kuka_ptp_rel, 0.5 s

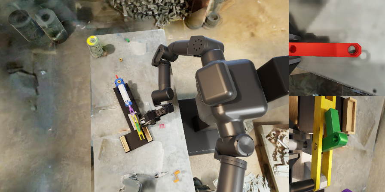R joints -34 -32 82 -117 -75 20 -73, 345 11 54, 69 16 -71, 30 -95 7, 32. L joints 77 116 34 -73 -46 -44 -15, 344 503 17, 0 0 -100, -31 95 0, 31. Camera 364 209 1220, -4 -31 -95, -99 12 0

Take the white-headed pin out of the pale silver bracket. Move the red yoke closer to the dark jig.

R: PTP_REL {A1 0.60, A2 -0.57, A3 0.56, A4 -0.96, A5 0.95, A6 -0.29, A7 -0.46}
R: GRIP(0.0)
L: PTP_REL {A1 0.01, A2 0.05, A3 -0.05, A4 0.02, A5 -0.06, A6 -0.07, A7 0.08}
L: GRIP(0.0)
